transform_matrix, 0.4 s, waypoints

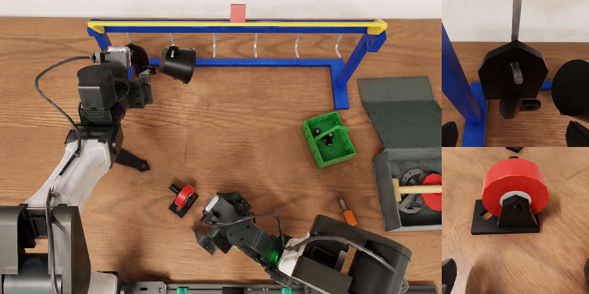R 188 60 29, 52 66 -54, 79 -61 1, 95. L 473 234 177, 87 -9 -49, -6 -100 7, 78. Camera 42 35 898, 34 -1 -94, 0 -100 0
right matrix: 0.320 0.794 0.517 0.188 0.437 -0.608 0.663 0.060 0.840 0.014 -0.542 0.029; gripper: 0.095
left matrix: 0.489 -0.061 0.870 0.473 0.028 -0.996 -0.085 0.234 0.872 0.067 -0.485 0.177; gripper: 0.078

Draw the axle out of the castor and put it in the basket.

right matrix: 0.301 0.816 0.494 0.188 0.431 -0.578 0.693 0.079 0.851 0.004 -0.526 0.030; gripper: 0.096
left matrix: 0.490 -0.061 0.870 0.473 0.029 -0.996 -0.086 0.234 0.871 0.067 -0.486 0.177
